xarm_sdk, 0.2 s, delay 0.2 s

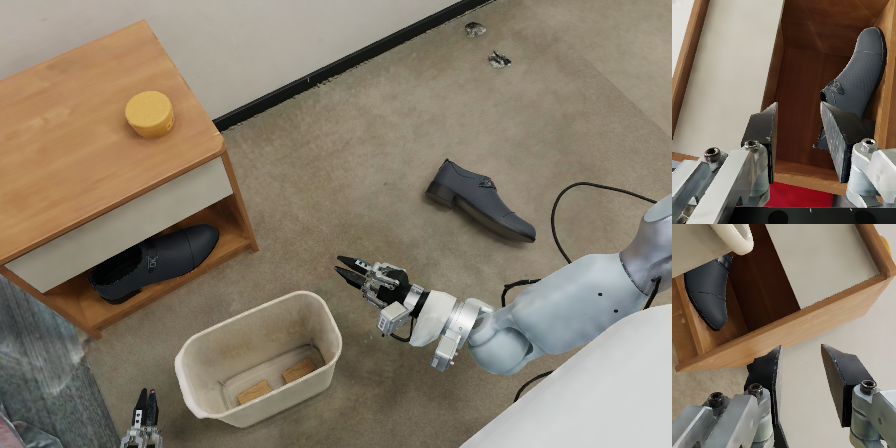R 434 -140 282, 90 44 -1, 17 -33 93, 27. L 447 255 206, 81 -57 14, 3 -21 -98, 28. Camera 121 86 1202, 37 -26 -89, -56 -83 0
right.set_servo_cartesian([434.0, -140.3, 281.9, 90.6, -21.6, 116.1])
right.set_gripper_position(226)
left.set_servo_cartesian([447.3, 254.6, 206.3, -81.7, -8.7, -126.5])
left.set_gripper_position(237)

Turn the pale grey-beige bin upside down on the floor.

right.set_servo_cartesian([408.3, -130.6, 232.1, 89.0, -14.1, 118.7])
right.set_gripper_position(121)
left.set_servo_cartesian([440.0, 251.3, 183.6, -83.8, -0.7, -129.2])
left.set_gripper_position(123)
